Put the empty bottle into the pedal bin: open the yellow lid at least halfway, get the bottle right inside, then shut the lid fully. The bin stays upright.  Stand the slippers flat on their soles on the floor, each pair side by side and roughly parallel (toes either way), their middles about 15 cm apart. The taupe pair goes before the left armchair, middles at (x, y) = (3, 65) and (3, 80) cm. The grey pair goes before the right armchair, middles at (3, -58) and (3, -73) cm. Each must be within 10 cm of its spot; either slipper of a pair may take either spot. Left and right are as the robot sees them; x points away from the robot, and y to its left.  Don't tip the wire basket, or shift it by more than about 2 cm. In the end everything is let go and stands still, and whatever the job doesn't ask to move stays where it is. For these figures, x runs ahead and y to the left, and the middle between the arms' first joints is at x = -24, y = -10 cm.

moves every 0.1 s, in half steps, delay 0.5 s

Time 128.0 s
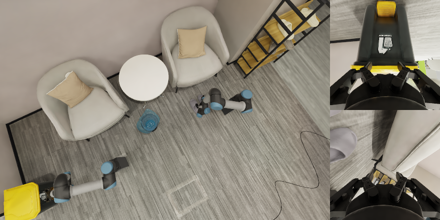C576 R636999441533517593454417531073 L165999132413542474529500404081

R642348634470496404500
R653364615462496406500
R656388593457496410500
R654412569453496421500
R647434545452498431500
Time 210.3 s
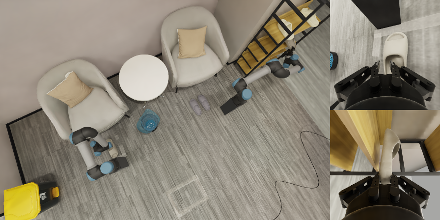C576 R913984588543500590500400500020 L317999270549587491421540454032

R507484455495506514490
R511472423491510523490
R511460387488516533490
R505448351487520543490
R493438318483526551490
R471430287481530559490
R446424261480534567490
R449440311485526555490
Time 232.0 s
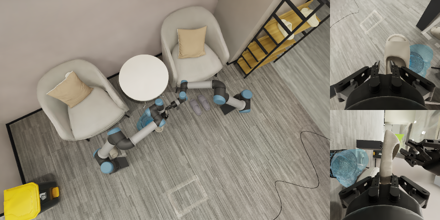C576 R496971367416506446499400492020 L497954339515591461404523515032

L504518492
L504514492
L504512492
L504508494
L502506494
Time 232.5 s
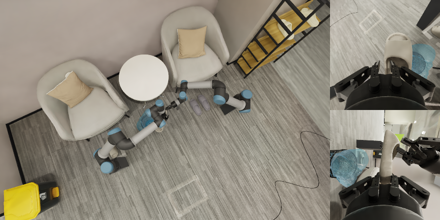C576 R496971367416506446499400492020 L497959338515591461404523516032

L502502496
L502502496
L502500496
L502500496
L502498496
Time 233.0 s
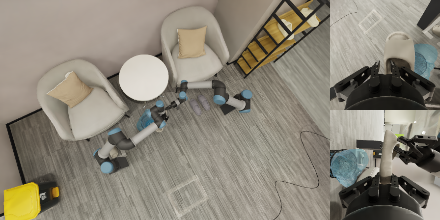C576 R496971367416506446499400492020 L498962337515591460404523516032

L502498496
L504498496
L504498496
L504498496
L502498496
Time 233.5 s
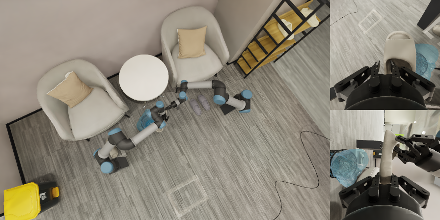C576 R496971367416506446499400492020 L498963336515591460404523516032

L502498496
L502498496
L502496498
L502494498500500500467
L502494498500500500467
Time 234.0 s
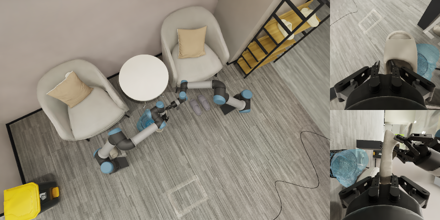C576 R496971367416506446499400492020 L498965336515591460404523516032

L502492500500500500467
L502494500502500498469
L502494500502500498483
L502494500502500498488
L500494500502500498488
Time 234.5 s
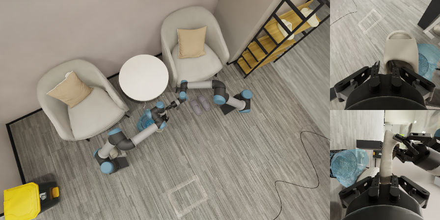C576 R496971367416506446499400492020 L498965335515591460404523516032

L500494500500500498488
L500496500
L500496500
hold
hold
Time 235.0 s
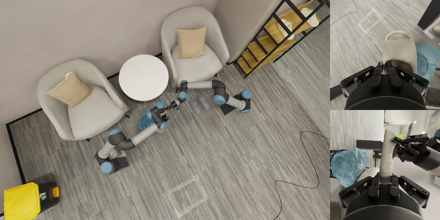C576 R496971367416506446499400492020 L498965335515591460404523516011

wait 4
R500502500500500498540
R500502500500500498540
R500502500500500498540
R500502500500502500540
R500504502500502500540
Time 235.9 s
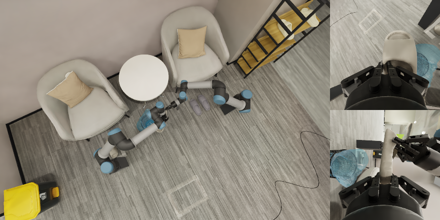C576 R496971367416505445499400492020 L498965335516590460404524516011

R500504500500500500535
R502502500500500500520
R502502498500500500512
R502502498500500500511 L500504500
R502500498500500500506
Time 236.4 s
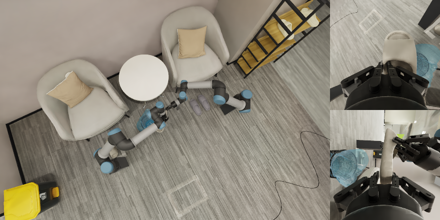C576 R496971367416506446498400492045 L498964335516590460404524516011

hold
hold
hold
hold
hold
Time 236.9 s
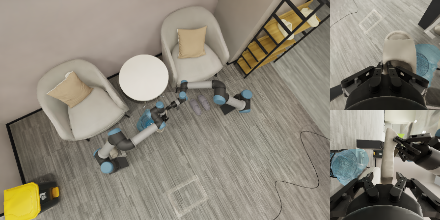C576 R496972367416506446498400492072 L498964335516590460404524516011

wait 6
R511500523
R542498568
R577496608
R587496617
R572498594
R550498563
R528500536
R513500519
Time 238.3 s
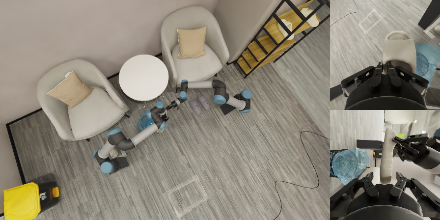C576 R497971370416506446498400492072 L499965335516590460404524516011

R507502512
R502502508
R502502504
hold
hold
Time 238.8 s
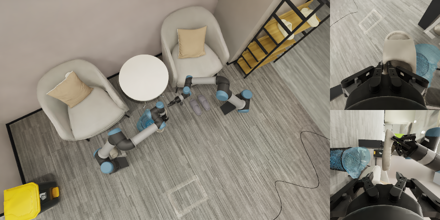C576 R507971382416506446498400492072 L499965335516590460404524516011

hold
hold
L496504500
L488514499500498502490
L474530496500496504490
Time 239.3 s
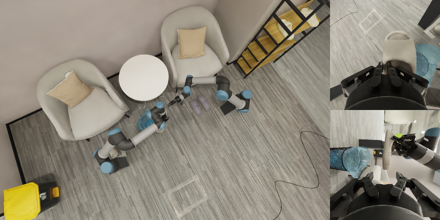C576 R508971383416506446498400492072 L499965335516590460404524516011

L453550489498492506490
L431570482498488508490
L408590473497484510490
L386606463497482512490
L365620450497480514490
L344628437497478514490
L325634422495476516490
L308634407495474516490
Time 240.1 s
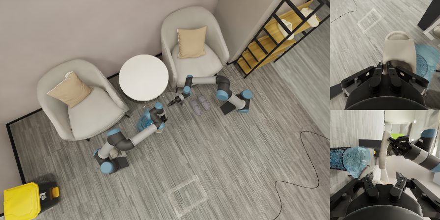C576 R508971383416506446498400492072 L494970334515590460403521513010

L295632392495474516490
L339598413497480512490
L334592404497480514490
L328586396497480514490
L315584383497478514490
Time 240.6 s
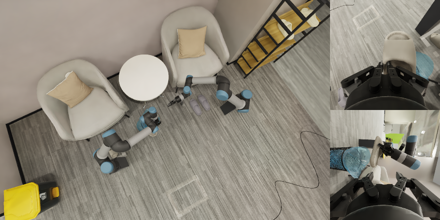C576 R507971383416506446498400492072 L474989326512591459401515503010

L306582371497478514490
L310572369497478514490
L324562374497480512490
L345548387497482510490
L372536405496486508490
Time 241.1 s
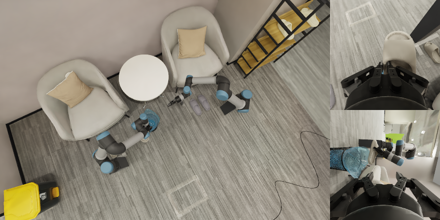C576 R507971383416506446498400492072 L448999311510590458401507491010

L406524429498490506490
L437514454498494504490
L462508474
L479504487
L490502495
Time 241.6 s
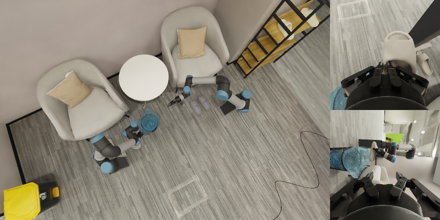C576 R507971383416506446498400492072 L421999293508590458402500481010

L494500496
L496500498
hold
hold
L496506504
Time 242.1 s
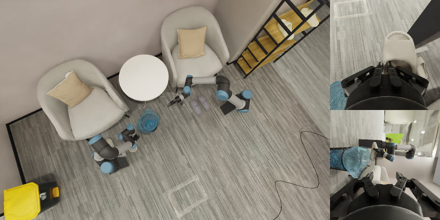C576 R507971383416506446498400492072 L412999286508590457403498478010

L491526517502496498490
L478558535502492496490
L459600555504488492490
L438640570505484488490
L412676577507480484490
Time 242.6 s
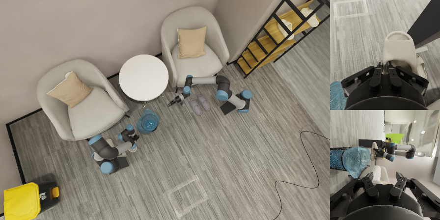C576 R507971383416506446498400492072 L411999286508590457403498477010

L386706575509478481490
L405666556507482486490
L386680541507482486490
L369692522509480485490
L346710501511478483490
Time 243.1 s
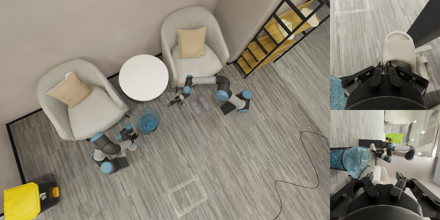C576 R507971383416506446498400492072 L407999291512590459404501473010

L375668493509482487490
L368668472511482487490
L369662450511482487490
L370660434513480487490
L377650421513482489490
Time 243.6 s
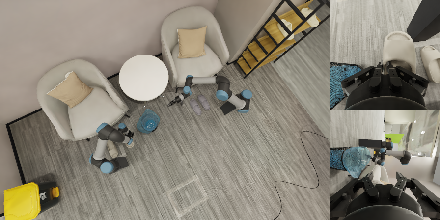C576 R507971383416506446498400492072 L390999300524591465408510463011

L397626422512484491490
L424594434510488493490
L453560453506492496490
L474536469
L487520483
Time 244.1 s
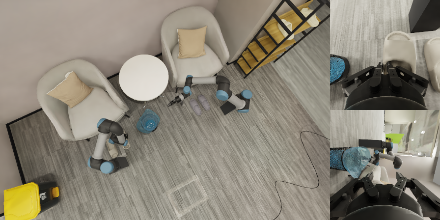C576 R507971383416506446498400492072 L369999296533591474413519454011

L495512490
L498508496
L500506498
L500504498
hold
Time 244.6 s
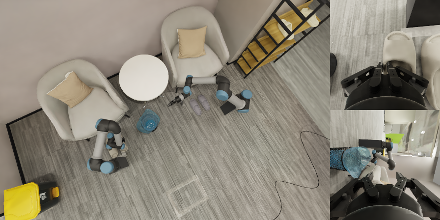C576 R507971383416506446498400492072 L358999287538591480417523450010

hold
hold
hold
L500512500
L500524500
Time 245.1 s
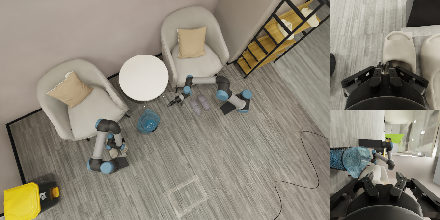C576 R507971383416506446498400492072 L358999287538590480417524450010

L500534500
L500532500
L500534500
L500534500
L500534502
L500532502
L500524502500500500522
L500516502500500500522
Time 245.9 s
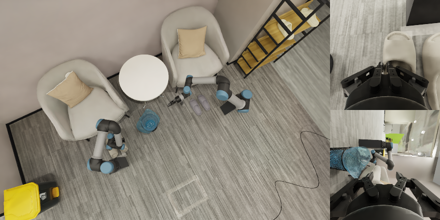C576 R507971383416506446498400492072 L358999286538590480417524450010

L500508500500500500522
L500504500500500500522
L500502500500500500511
hold
hold
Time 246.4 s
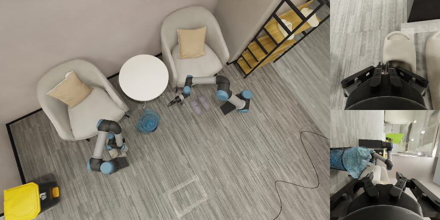C576 R507971383416506446498400492072 L358999287538590480417524450010

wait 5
L496488502
L492478504
L486466507
L485460509
L485464509
L485462509
L485460509
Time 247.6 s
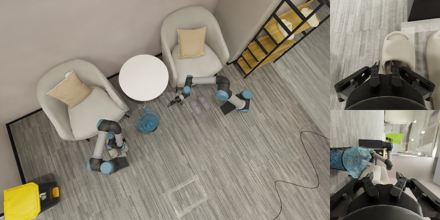C576 R507971383416506446498400492072 L358999287538590480417524450032

L483458511
L483456511
L485460509
L485460509500500500519
L485458509500500500519
